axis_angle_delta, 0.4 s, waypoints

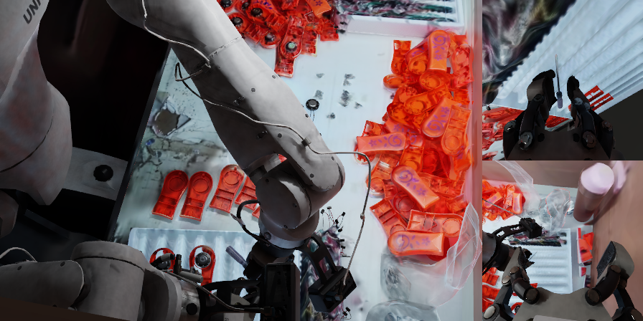R 460 -254 212, 81 11 -58, 13 -99 0, 120. L 413 -124 38, -14 -22 -96, -54 -80 26, 18. Camera 434 -432 953, -9 49 -87, 98 17 0

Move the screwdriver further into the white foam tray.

left position: 0.3 1.8 3.3; rotation: 0.94 0.11 0.31 0.7; gripper: 5.9
